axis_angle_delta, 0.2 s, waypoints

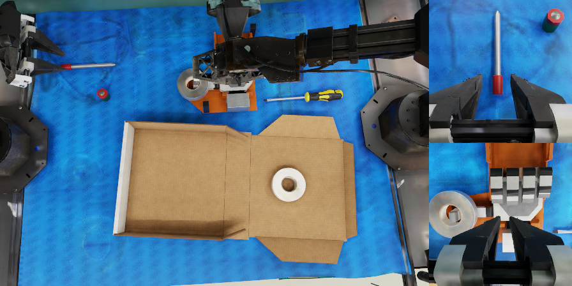R 127 -56 95, 31 -1 -95, -1 -100 0, 9. L 201 339 43, 1 -71 -71, -100 -1 -1, 29. Camera -170 -7 771, 20 -1 -98, -6 -100 0

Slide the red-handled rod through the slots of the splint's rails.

right position: 0.0 0.0 0.0; gripper: 1.0
left position: -0.5 -0.2 -1.5; rotation: 0.02 0.95 0.30 1.7; gripper: 2.9
